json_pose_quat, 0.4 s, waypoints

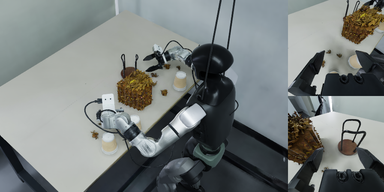R 436 -132 99, 62 70 -37, 74 -67 -3, 82. L 326 236 152, 57 -56 -60, -69 -73 3, 81. Camera -321 786 1145, 44 -52 -73, -76 -65 0
{"right": {"position": [0.436, -0.132, 0.099], "rotation": [0.241, -0.759, -0.326, -0.509], "gripper": 0.082}, "left": {"position": [0.326, 0.236, 0.152], "rotation": [0.176, 0.834, -0.325, 0.410], "gripper": 0.081}}

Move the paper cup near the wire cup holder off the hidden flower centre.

{"left": {"position": [0.294, 0.292, 0.137], "rotation": [0.161, 0.840, -0.303, 0.420], "gripper": 0.082}}
